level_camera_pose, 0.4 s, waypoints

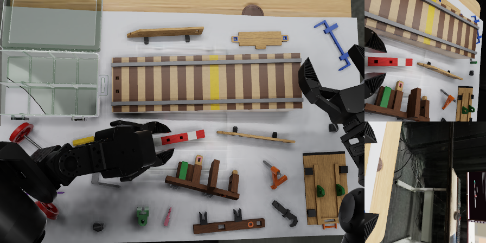R 327 569 179, -27 29 92, 96 3 28, 94. L 25 632 2, 69 71 14, 18 2 -98, 31. Camera 699, 9 99 7, 100 -9 0
R582642295473529592596503528094 L506658250569571514518502402031

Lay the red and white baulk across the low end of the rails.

L512665252569571514517502402031
